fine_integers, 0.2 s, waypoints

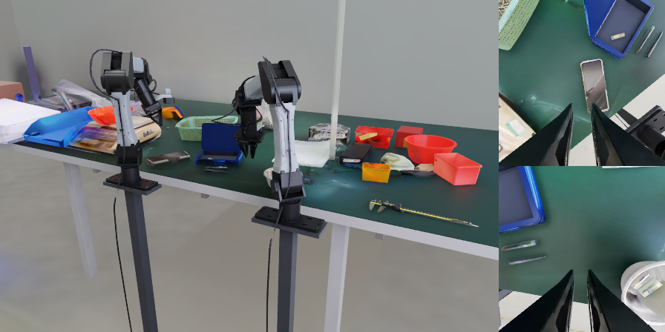R 259 -43 90, 22 9 -97, 16 -98 -6, 21. L 269 390 164, 27 -24 -93, -64 -77 1, 28. Camera -938 -675 559, 83 44 -36, 46 -89 -1
25925,-4294,9036,-30373,-2405,-3517,2117,26896,38961,16449,27821,-10028,5164,2790

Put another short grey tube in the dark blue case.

25705,-8352,10114,-30685,509,-3782,2165,26887,38976,16444,27817,-10030,5171,2770
